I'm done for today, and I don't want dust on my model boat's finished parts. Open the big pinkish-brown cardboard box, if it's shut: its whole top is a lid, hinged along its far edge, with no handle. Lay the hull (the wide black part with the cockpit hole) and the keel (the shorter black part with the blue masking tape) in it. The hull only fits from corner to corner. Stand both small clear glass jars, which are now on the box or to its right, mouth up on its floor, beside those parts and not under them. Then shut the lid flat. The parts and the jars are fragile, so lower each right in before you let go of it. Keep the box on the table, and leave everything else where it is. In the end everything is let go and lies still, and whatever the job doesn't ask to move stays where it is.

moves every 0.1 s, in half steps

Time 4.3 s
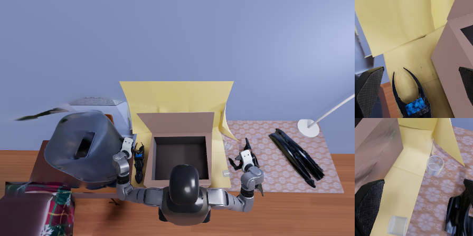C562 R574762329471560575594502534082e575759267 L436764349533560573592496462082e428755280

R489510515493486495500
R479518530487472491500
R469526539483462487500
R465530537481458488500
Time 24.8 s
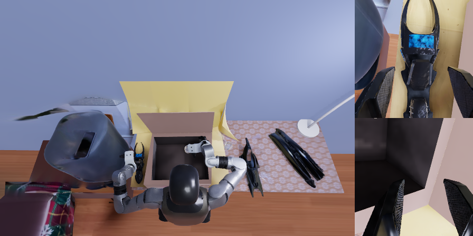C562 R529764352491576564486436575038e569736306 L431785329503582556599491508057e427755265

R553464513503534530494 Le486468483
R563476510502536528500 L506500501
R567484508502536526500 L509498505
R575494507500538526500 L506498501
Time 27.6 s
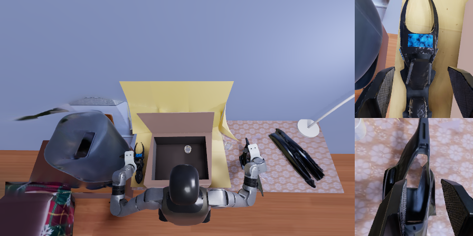C562 R604780334515580558596474511034e578755273 L431785329504582557599490508057e425749263

R525518484498508502500
R521514486
R515512489500504500500
R513510489
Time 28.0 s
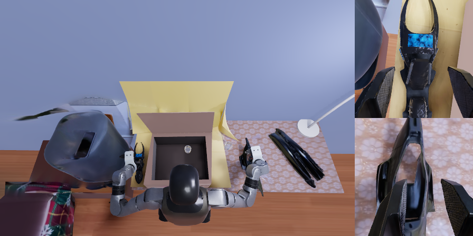C562 R607782332516580558597476507034e577756272 L431785329504582557599490508057e425749263

R511508491498502500500
R511508491
R511508491498502500500
R511504493
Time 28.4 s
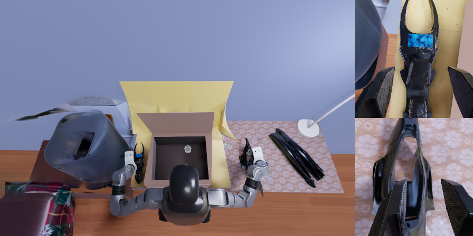C562 R608784331516581557597477505034e577756272 L431785329504582557599490508057e425749263

R507502493
R503500494
R501500494
R500500496
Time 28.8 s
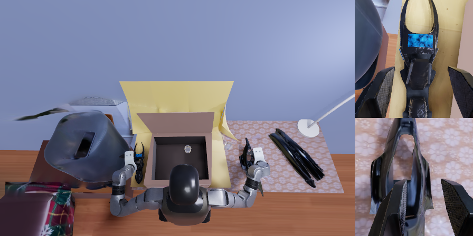C562 R609784331516581557597477504034e577756272 L431785329504582557599490508057e425749263

hold
hold
hold
hold
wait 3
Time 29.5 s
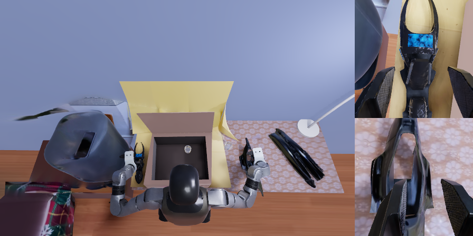C562 R609784331516581557597477505034e577756272 L431785329504582557599490508057e425749263

hold
hold
R508520501 L504522502498502502500
R512536503 L506540503498504504500
R512540501 L504544504499504506500
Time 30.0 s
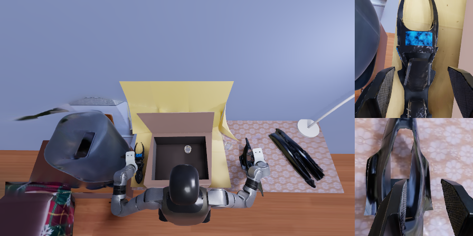C562 R610788331517581557597476505034e576757272 L432789329504583556599490507057e426751263

R508536501 L504540500501504506500
R508532503 L504534498
R506528503 L504530498
R504524502 L502524498
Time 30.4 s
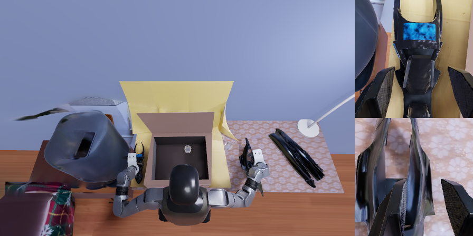C562 R612793331517581557597476505034e575759272 L433795329504582557600492505057e427753262

R502520502 L502520496
R502518502 L502518496
R500514502 L502514498
R500514502501500492495 L502514498
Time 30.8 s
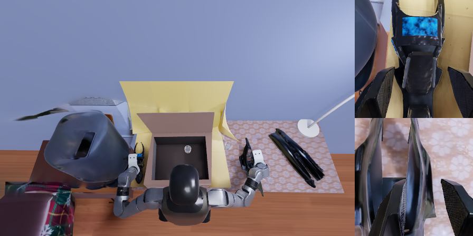C562 R613795331517581557597475505033e575759273 L433797329504582557600492505057e428754261

R500514504501500484495 L502514498
R502512504502500478500 L502516496
R504506502500500482500 L502512496
R502502502500502474495 L500508498
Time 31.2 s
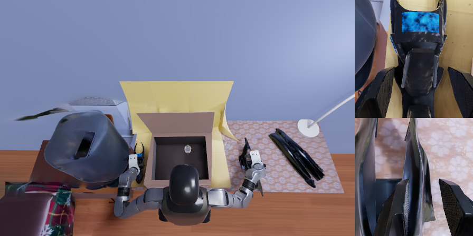C562 R613797332526578557594465505028e573762271 L433799329504582557600492505057e428755260

R502500502501502464495 L500504500
R500500500502502472472 L500504498498500500460
R502496500501500486475 L502504500498500500460
R500500500500500496484 L502502500500500500460
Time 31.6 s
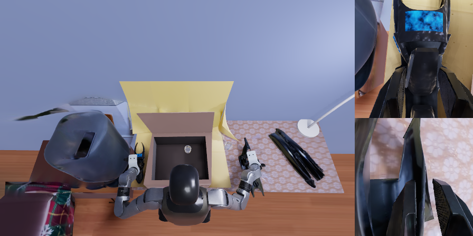C562 R613797332536573558588453504016e570764269 L433799329503582556600492506032e428755261

R502500500500500498484 L502502500500502502468
R502500500500500498484 L502502500500502502468
L502502498500502500468
hold
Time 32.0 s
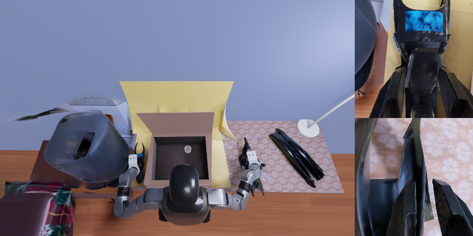C562 R613797332536573558588453504016e570764269 L433799329504582557600492506032e428755260

hold
hold
hold
hold
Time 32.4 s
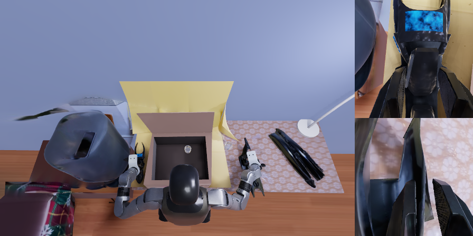C562 R613797331537573558588452504016e571764269 L433799328504582557600492505032e428754260

R497470488504486502490
R494440476509472505490
R482418476515460509490
R470414483519456510490
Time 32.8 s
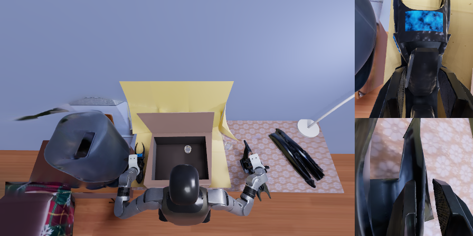C562 R612789326525572564588455517016e573761262 L433799328504582557600492505032e428754260

R458418484519456512490
R454418484517456513490
R447418489517458513490
R441418487515458513490
